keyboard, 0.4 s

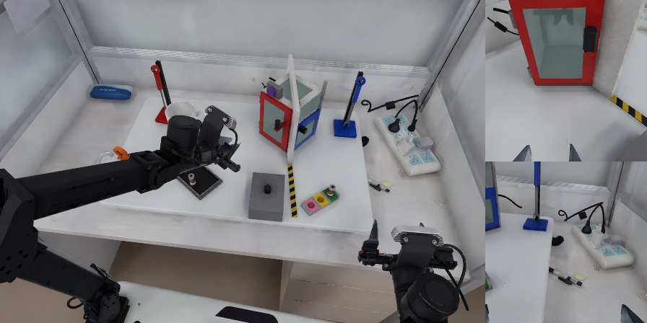R 316 608 300, 17 9 98, 98 -10 -16, 88. L -39 575 514, 61 45 65, 73 0 -68, 24. Camera 710, -2 78 62, 100 2 0

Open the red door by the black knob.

L> d39 r11 w17 k1 e2 j1 x1
